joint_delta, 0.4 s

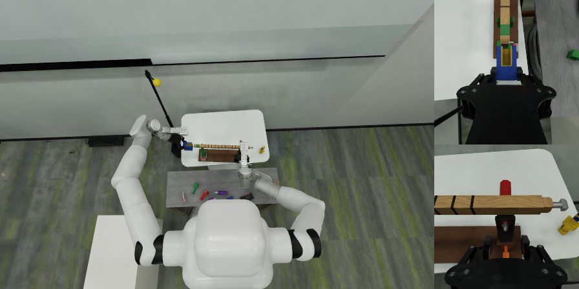R joints 30 31 -70 -95 77 9 -62, 463 -122 137, 71 -5 -71, -8 -100 0, 38. L joints -75 29 106 -34 -42 -14 -69, 526 212 194, -4 -50 -87, -100 7 0, 30. Camera 37 14 1368, 38 0 -93, -4 -100 -2

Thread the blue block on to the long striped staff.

R501487499533495497522500 L484496554499457490512470
